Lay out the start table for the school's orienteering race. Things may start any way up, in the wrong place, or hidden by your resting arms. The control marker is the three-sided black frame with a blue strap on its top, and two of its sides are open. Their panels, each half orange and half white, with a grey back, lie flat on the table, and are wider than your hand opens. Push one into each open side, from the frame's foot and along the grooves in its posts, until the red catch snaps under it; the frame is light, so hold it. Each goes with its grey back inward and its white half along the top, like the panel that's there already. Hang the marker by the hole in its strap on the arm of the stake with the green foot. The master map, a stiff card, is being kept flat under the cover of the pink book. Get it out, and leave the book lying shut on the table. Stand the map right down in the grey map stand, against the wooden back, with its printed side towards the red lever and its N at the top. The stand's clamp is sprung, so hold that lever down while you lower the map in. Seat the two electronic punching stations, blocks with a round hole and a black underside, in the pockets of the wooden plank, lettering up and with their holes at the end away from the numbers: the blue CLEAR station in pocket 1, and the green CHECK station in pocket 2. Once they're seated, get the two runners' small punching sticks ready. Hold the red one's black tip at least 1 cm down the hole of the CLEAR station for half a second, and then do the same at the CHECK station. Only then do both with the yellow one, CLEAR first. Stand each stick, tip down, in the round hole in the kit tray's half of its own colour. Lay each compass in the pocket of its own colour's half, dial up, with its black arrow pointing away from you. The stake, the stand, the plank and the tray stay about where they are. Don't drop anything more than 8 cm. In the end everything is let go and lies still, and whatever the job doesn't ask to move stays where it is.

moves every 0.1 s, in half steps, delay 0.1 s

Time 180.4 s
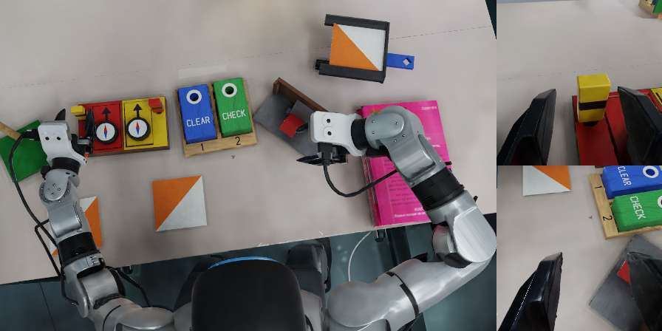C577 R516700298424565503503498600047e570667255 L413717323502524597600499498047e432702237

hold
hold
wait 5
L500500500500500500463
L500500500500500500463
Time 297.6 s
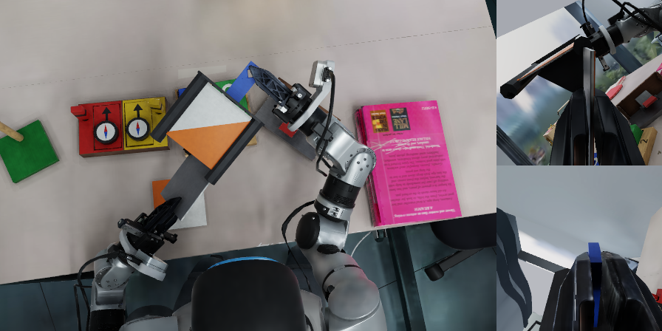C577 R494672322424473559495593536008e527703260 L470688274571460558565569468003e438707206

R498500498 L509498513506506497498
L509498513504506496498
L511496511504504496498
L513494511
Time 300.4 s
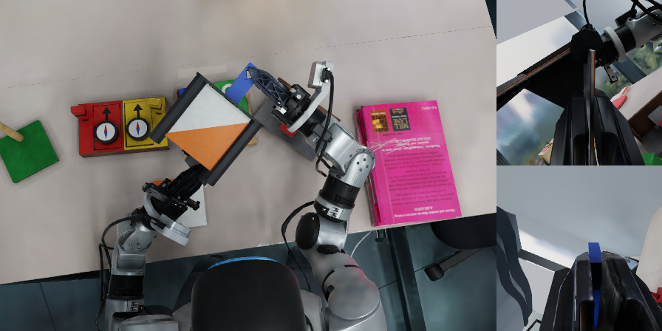C577 R494672322424473559495593536008e527703260 L481684287572457555565569468003e442712220

L515492513
L515492513
L517490514
L517492514
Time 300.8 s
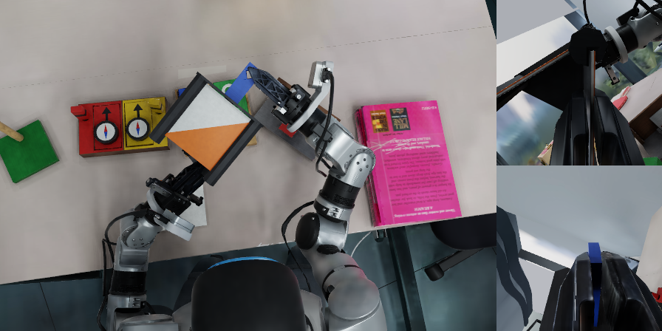C577 R494672322424473559495593536008e527703260 L482684288572458555565569467003e443712221

L517492514
L517492514
L517492514
L517492514
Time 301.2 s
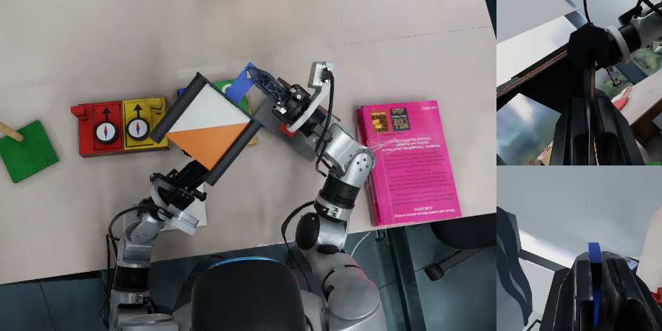C577 R494672322424473559495593536008e527703260 L484683290572458555565569468003e444713223

L519490516
L515490513
L513492509
L511494507
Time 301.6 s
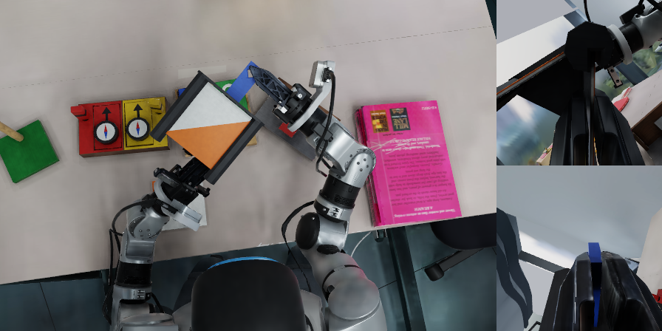C577 R495672323425473560495593536008e527703260 L485682291572458555565569468003e444713225

R496502498 L510494505
R496502498 L510494505
R496502498 L510494505
R496500496 L510494505
R496500496 L510494505
R496500496 L508494505
R496500496 L508492505
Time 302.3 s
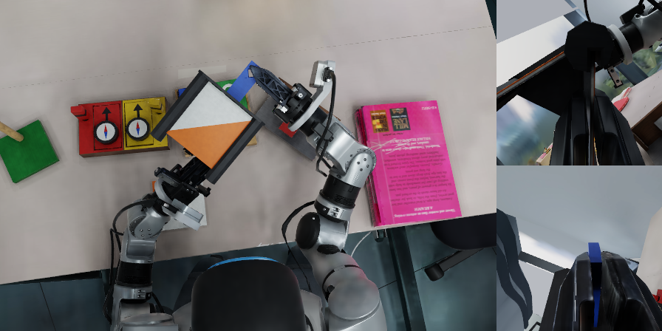C577 R495672323425473560495593536008e527703260 L485682292572458555565569467003e445713225

R494500495 L508494503
R492500495 L506494503
R492500495 L502496500
R493500493 L496498496
R493500493 L494500495500500500498
R494500495 L493500493
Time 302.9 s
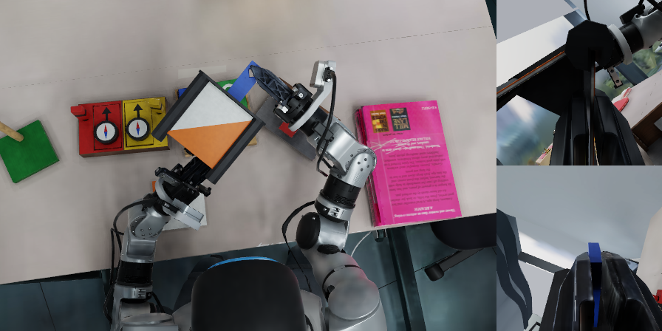C577 R494672322424474559495593536008e527703260 L485683291572458555565569467003e444713225

L493500493
L491500493
L489500491
R504498502 L489500491
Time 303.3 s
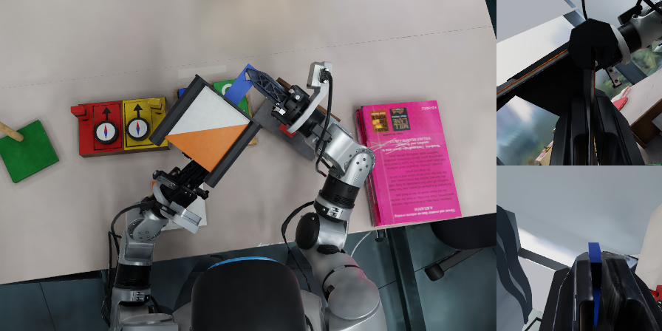C577 R493672322423474558496593536008e527703260 L484683290572458555565569467003e444713224

R504498502 L491498491
R506496505 L493498493
R508498505 L500500500
R509498507 L500500500
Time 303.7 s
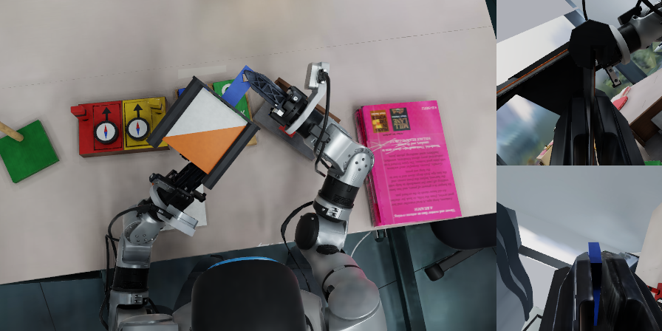C577 R492672321422474557495593536008e527703260 L483683289572458555565568467003e443712223

R509498507
R509498507
R509498507
R509498507 L500500500500500500515
R509498507 L500500500500500500515
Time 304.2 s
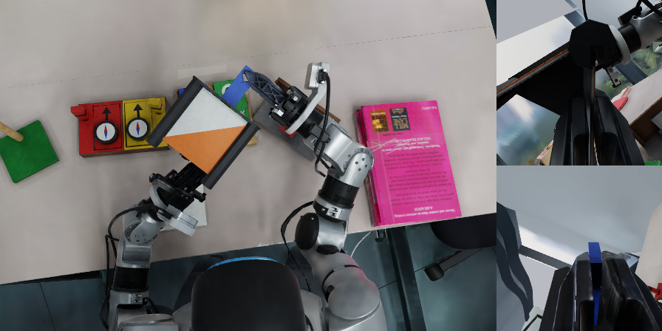C577 R493672321422473557495593536008e527703260 L483683289572458555565568467006e443712223

R508498505 L500500500500500500511
hold
hold
hold
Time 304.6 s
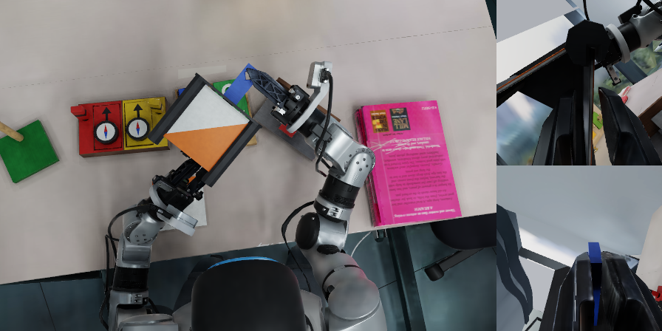C577 R493672322423473558495593536008e527703260 L483684289572458555565568467017e443712223

hold
hold
hold
R494502497500498500492 L484508481
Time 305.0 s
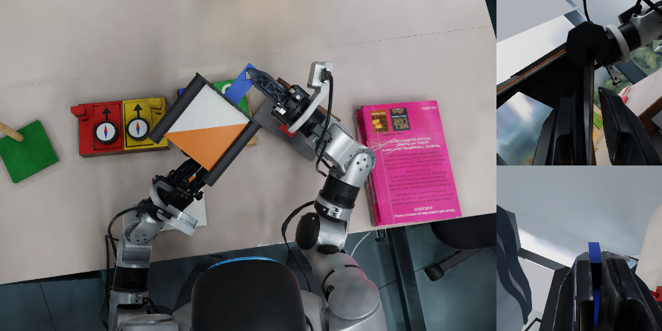C577 R494672322423474559496593536008e527703260 L483684289572458555565568467017e443712221

R491502493500496500492 L465518463
R491502493 L454520452495500506500
R493502493 L454518452491500509500
R514506503 L473508468480500518500
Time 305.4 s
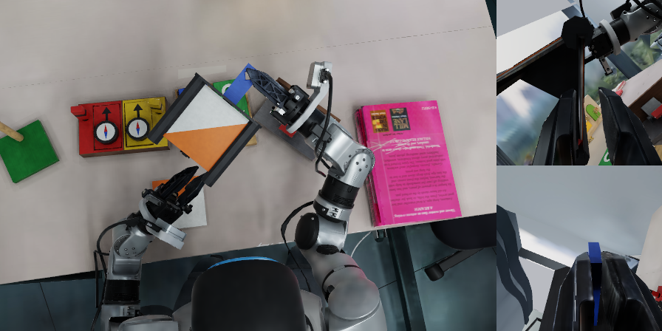C577 R493672322423473558495593536008e528703260 L476689283573464558563569464017e439710215

R533508511 L487500483476500522500
R554512521 L500500498470500525500
R564508526 L502506502468498525500
R570508528 L502510502466498527500
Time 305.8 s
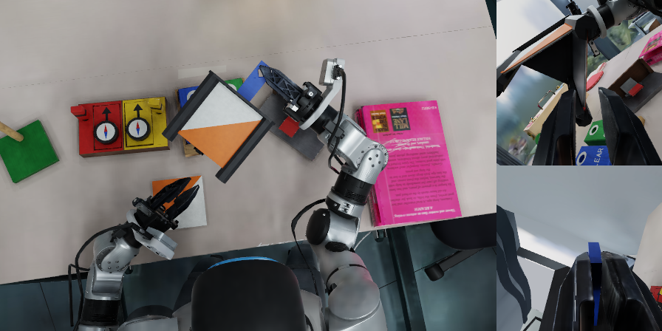C577 R502673324423473558496593537008e534701262 L475690280578485561552571452017e432703209

R574514530 L502512502466498527500
R570514528 L502514502466498527500
R566516526 L502516502466496527500
R558514523 L500520502465496529500
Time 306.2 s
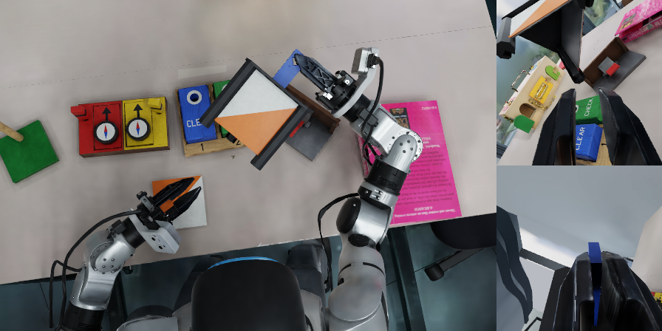C577 R515674330423473557495593537008e545694265 L476693280578512562540567437017e425696210

R552516523498500498492 L498522504465496529500
R533510515 L498522504467496529500
R517510508 L496526504465496529500
R504502500 L496530502465496529500
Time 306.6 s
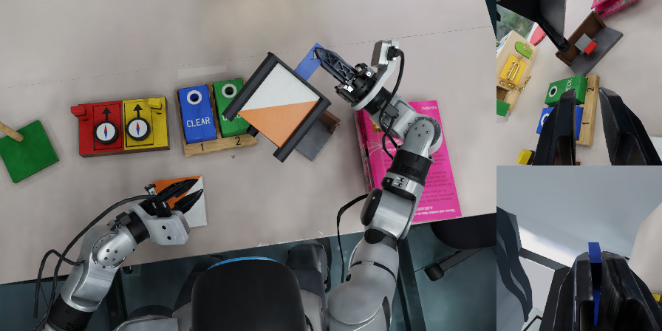C577 R521677332422474557495593535008e551688266 L476696280573537557528560425017e420688216

R506496501 L496534502463494529500
R506494501 L494540501461494529500e485442557
R506494501 L492542501461494529500e493446564
R506494501 L490546501459492529500
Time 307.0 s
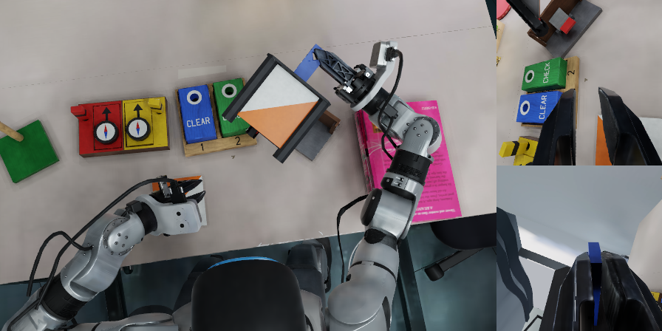C577 R521677332422474557495593535008e551688266 L477701280565560547517548414017e417680227

R506494501 L490550503459490529500
R506494501 L488554501459490531500
R506494501 L486556501459490531500
R506494501 L484554503461490531500
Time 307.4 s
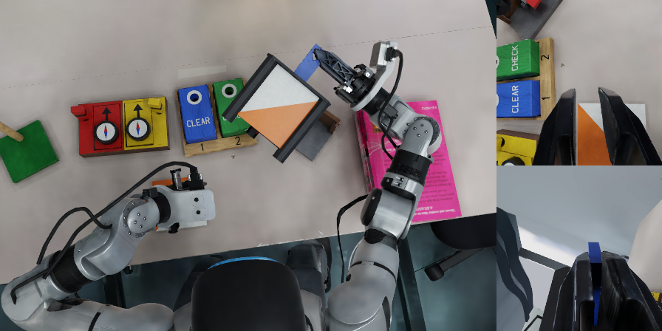C577 R521677332422474557496593535008e551688266 L478707279553578532511531406017e420676240

R506494501 L484554505463490533500
R506494501 L485548509467492531500
R504496500 L485548509467490531500
L487544511472492528500
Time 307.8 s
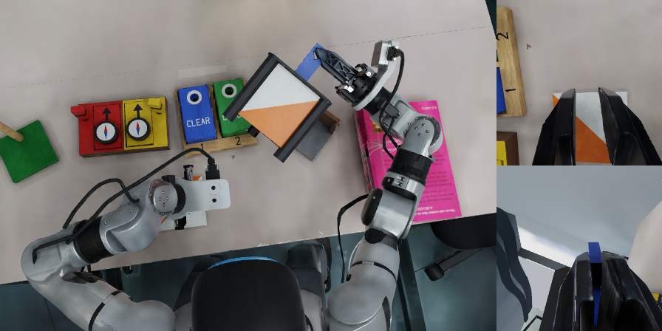C577 R521676332422474558496593536008e552687267 L478716278537592513508511401017e426675251

L489538511478492524500
L487526515486492517500
L491518515495494508500
L494512518502496504500
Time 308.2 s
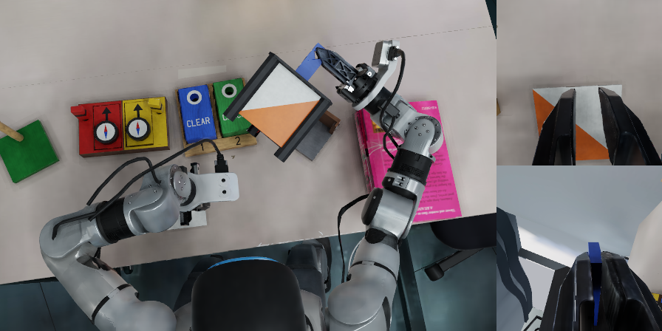C577 R521676333423474558496593536008e552687267 L476723278526596501510499400017e430675256

L500510518506498501500e502494504
L501510516506498501500e502494504
L501510514
L498510518504496500500
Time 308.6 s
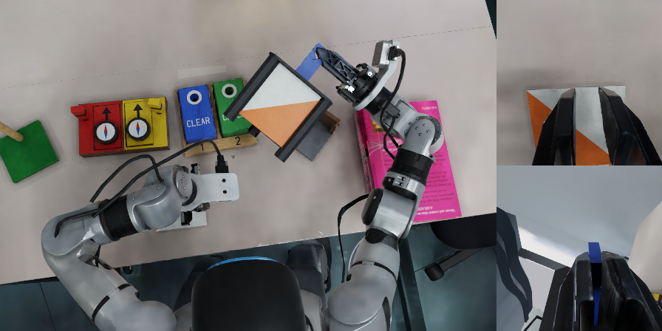C577 R522676332422474558496593536008e552687267 L476726278526597500509498400017e431675257

L499508516
L500500518506496501500
L500496518506498501500
L500492518506498501500
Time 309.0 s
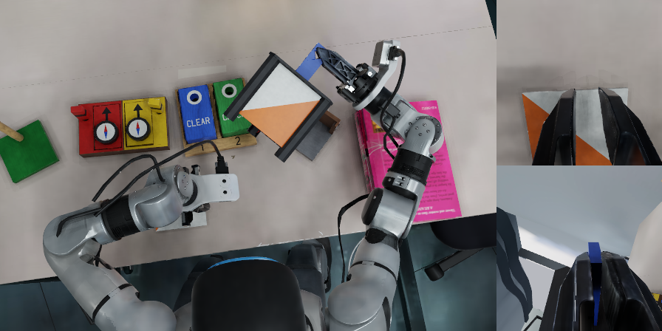C577 R522676332423474558496593536008e552687267 L477728278525597499510497401017e431676257

L498492518506498501500
L500490520508498499500
L500490520508498499500
L500490520508498499500
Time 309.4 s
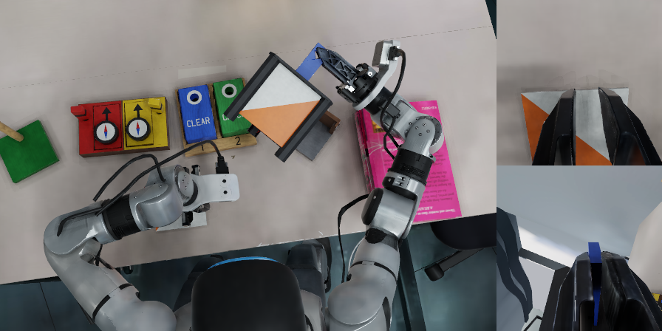C577 R522676332423474558496593536008e552687267 L476728278525597499510497401017e431676257

L500490520508496499500
L498490520508496499500
L498490518508496501500
L498490518506498501500
L498490518506498501500
L500490518508498499500
